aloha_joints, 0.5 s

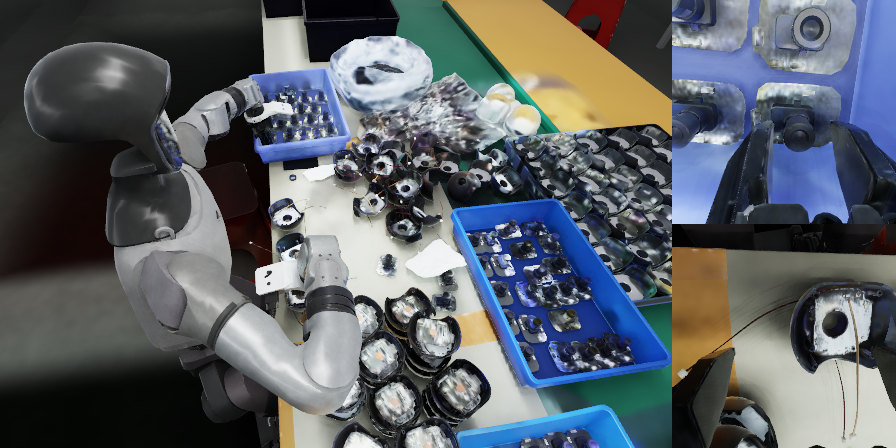R joints -70 -61 72 -33 -5 -6 71, 157 -69 79, -16 17 -97, 17 98 14, 80. L joints -41 74 -30 68 -16 30 -68, 201 448 37, 18 -4 -98, -14 -99 1, 30. Camera 105 -407 697, 21 61 -77, 94 -33 0
[-0.715, 1.297, -0.525, 1.193, -0.274, 0.521, -1.189, 0.37, -1.220, -1.073, 1.257, -0.580, -0.085, -0.113, 1.245, 0.99]

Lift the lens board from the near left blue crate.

[-0.738, 1.280, -0.537, 1.232, -0.253, 0.494, -1.188, 0.08, -1.220, -1.073, 1.257, -0.580, -0.085, -0.113, 1.245, 1.00]
